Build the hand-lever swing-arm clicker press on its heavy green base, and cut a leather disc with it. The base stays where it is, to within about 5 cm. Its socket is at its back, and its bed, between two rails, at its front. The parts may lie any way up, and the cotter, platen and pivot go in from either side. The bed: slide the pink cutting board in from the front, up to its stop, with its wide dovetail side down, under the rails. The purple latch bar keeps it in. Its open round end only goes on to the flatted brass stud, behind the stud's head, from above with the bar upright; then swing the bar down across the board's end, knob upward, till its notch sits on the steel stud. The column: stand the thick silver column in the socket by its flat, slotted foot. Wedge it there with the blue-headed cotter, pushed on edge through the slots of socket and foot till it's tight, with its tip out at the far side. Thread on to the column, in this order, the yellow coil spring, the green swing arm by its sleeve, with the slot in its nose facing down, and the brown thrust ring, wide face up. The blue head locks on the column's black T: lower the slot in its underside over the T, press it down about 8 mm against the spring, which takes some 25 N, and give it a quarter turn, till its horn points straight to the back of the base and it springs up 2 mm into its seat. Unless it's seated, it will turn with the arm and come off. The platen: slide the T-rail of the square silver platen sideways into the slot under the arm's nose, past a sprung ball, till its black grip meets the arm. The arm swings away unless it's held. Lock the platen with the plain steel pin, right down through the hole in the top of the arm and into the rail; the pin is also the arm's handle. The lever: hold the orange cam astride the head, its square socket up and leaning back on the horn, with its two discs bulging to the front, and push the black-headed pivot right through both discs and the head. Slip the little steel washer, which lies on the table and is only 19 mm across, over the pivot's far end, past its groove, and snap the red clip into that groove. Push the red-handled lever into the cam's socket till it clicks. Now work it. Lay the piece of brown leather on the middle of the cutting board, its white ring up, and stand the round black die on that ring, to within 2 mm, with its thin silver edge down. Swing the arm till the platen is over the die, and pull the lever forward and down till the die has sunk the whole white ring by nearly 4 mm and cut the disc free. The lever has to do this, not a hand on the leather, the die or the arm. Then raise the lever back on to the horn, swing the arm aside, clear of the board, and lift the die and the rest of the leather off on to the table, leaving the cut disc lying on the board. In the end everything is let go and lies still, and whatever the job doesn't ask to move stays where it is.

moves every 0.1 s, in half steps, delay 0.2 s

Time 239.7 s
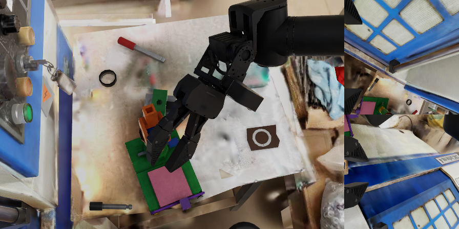C568 R495700303451546426423437512039e603653339 L448629233468584544581500559108e483596131

R496492502
R496492502
R496494502
R496494502
R499496502
R499496502
R499496502
R499496502
R499496502
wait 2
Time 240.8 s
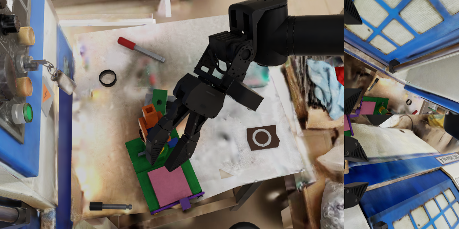C568 R495699303450546427424437512039e602652339 L448629233468584544581500559108e483596131

R486504489512490503500
R475512480525480506500
R467512477531478507500
R468516480532480509500
R468516480532480509500
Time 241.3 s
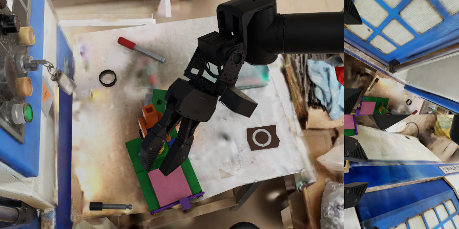C568 R491702300456555429426434494039e597652341 L448629233468584544581500559108e483596131

R468516480531480507500
R468516480531478507500
R469520481532478509500
R467524484531478510500e451510502
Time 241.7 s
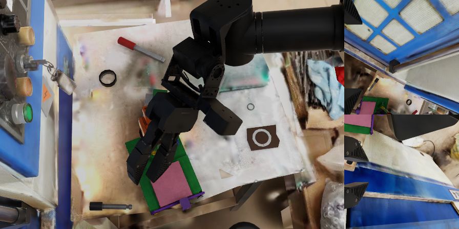C568 R485706296463569438432434467039e588652342 L448629233468584544581500559108e483596131

R469526485531478507500e450512501
R469532485529478506500
R468536487529478506500
R469538490530478505500
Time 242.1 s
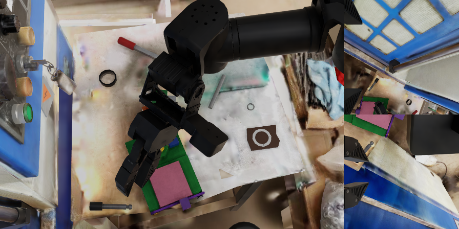C568 R479712293467580450444441442039e577652343 L448629233468584544581500559108e483596131

R469538493530476505500
R468542494528476504500
R470548495528476504500
R472554496529476502500
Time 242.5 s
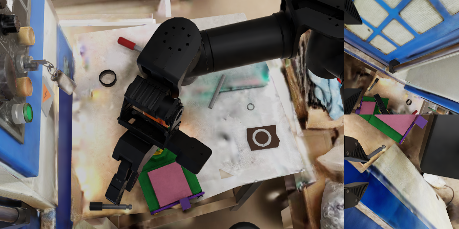C568 R472720292471589464458454422039e565653342 L448629233468584544581500559108e483596131

R474558496528476501500
R473560497529474499500e438520475
R473562497529474499500e437522472
R471554494525478502500
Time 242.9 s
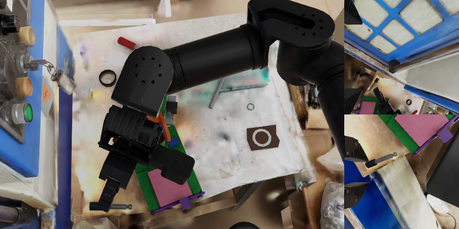C568 R466731293474594479474473407039e553654338 L448629233468584544581500559108e483596131

R474544496522480502500
R486540496517484499500
R489534498513488499500
R490528501512492500500
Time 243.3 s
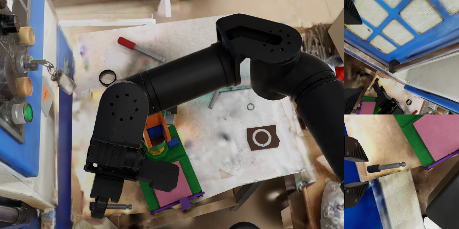C568 R460739292474596491489488401039e543657333 L448629233468584544581500559108e483596131

R493526500510494499500
R494522501508494498500
R494520501507494497500
R496518502506496499500
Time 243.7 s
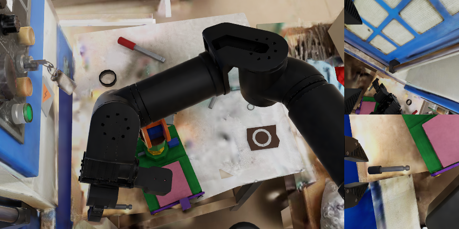C568 R457743293473596497494495400039e539657330 L448629233468584544581500559108e483596131

R496518502506496499500
R497518501506496499500
R500516500506496499500
R503512502
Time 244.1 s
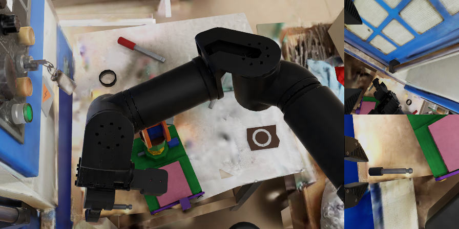C568 R455744293473596499498499400039e536657329 L448629233468584544581500559108e483596131

R506510501
R506510501
R506510501
R506510501
R507510500
R507510500
R504506500
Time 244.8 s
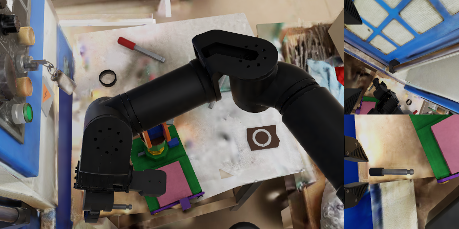C568 R455745293473596500498500400039e535658328 L448629233468584544581500559108e483596131

R503504499
R503504499
hold
R502504501
R502504501
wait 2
R496520502501500498494
R492532502501500498494
R494534499
R496528500
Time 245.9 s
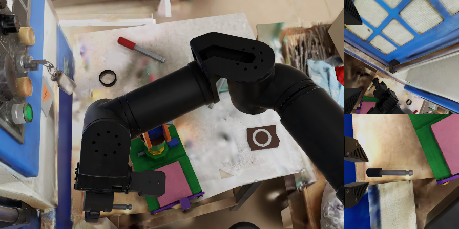C568 R454749293474597501499501400035e534659327 L448629233468584544581500559108e483596131

R496522500
R496518500
R496514500
R497514501
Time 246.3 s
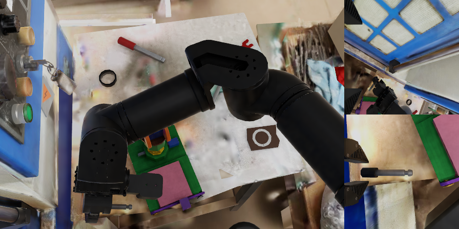C568 R453754293474597501499501400034e533661325 L448629233468584544581500559108e483596131

R497514501
R498512499
R498508499
R498506499
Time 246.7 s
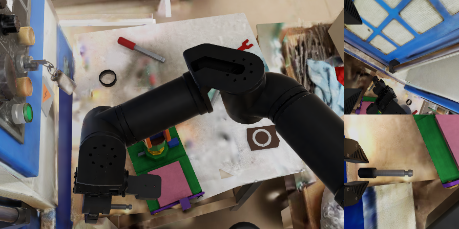C568 R453756293474597501499501400034e532662324 L448629233468584544581500559108e483596131

R498504499
hold
hold
hold
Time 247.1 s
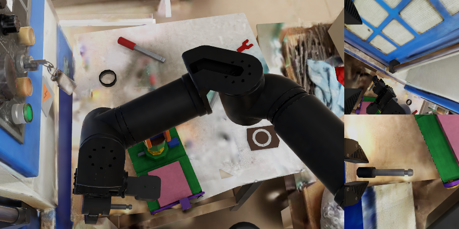C568 R453757293474597501499501400034e532662324 L448629233468584544581500559108e483596131

hold
R500500500500502500467
R500500500500502500467
R500500500498500499477
R500500500498500499482
R500500500500500500482
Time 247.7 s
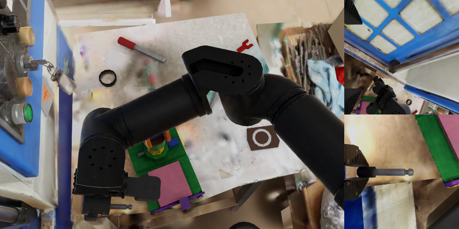C568 R452757293474597501498500400020e532662324 L448629233468584544581500559108e483596131

R500500500500500500482
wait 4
R502468501
R503434502502498501490
R504406524508486505490
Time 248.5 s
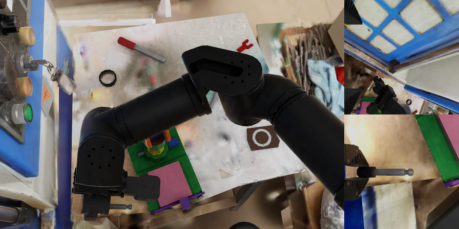C568 R454756293476597500498500400020e532660325 L448629233468584544581500559108e483596131

R508396543516476508490
R513394555522472509490
R513394555522470509490
R510396556526474507490
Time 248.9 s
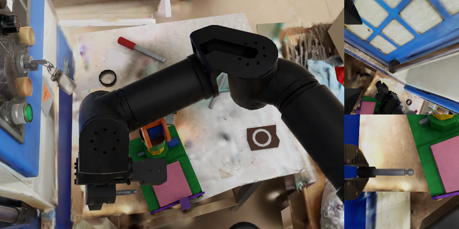C568 R457739300473596507512511401020e535651329 L448629233468584544581500559108e483596131

R506396558530478505490
R505400553531480503490
R501404555534482502490
R498440529521490501490
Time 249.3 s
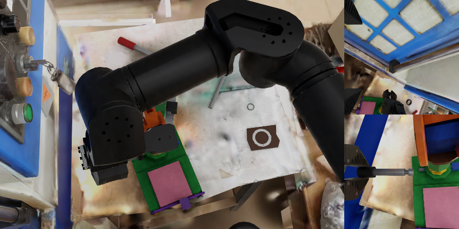C568 R460720312469593521528530409020e538639331 L448629233468584544581500559108e483596131

R496478507506496501490e500470496
R502500501e501484498
R501496503
hold
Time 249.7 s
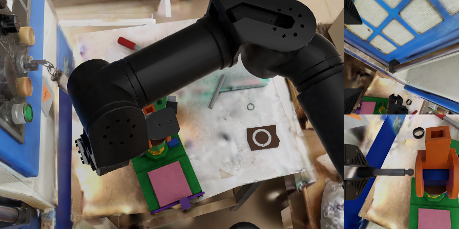C568 R460713316467590528532538413020e538632330 L448629233468584544581500559108e483596131

hold
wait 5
R503498502
R508496503502498501490
R514496504
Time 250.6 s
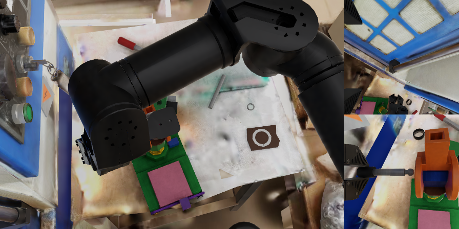C568 R460712316467590528533538414020e539631331 L448629233468584544581500559108e483596131

R516498505e518474504
R513500506e517470503
R511496512
R510500506
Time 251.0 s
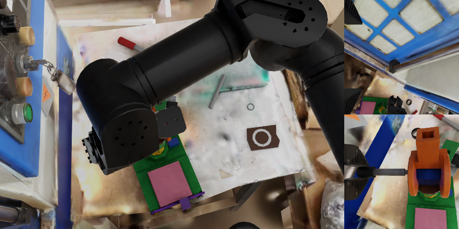C568 R463712317467590528533539414020e541629332 L448629233468584544581500559108e483596131

R511500505
R511500505e513480501
R508500505e512478500
R506500506
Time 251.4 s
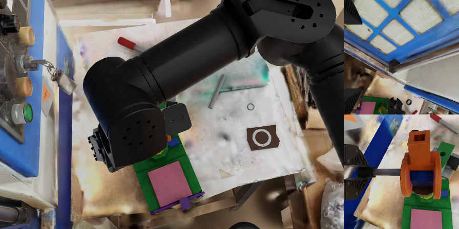C568 R465712317466590528533539414020e543626332 L448629233468584544581500559108e483596131

R503500502
hold
hold
hold
